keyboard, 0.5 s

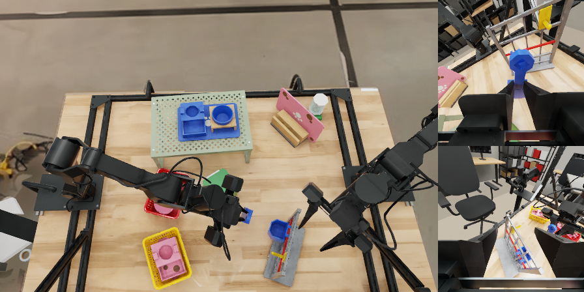R 209 752 118, -66 51 -54, -68 -12 72, 64. L 56 866 193, 79 61 -9, -33 30 -90, 14. Camera 1020, -1 90 43, 100 2 0

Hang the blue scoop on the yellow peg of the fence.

L> d25 f24 s71 k15 l2 x14
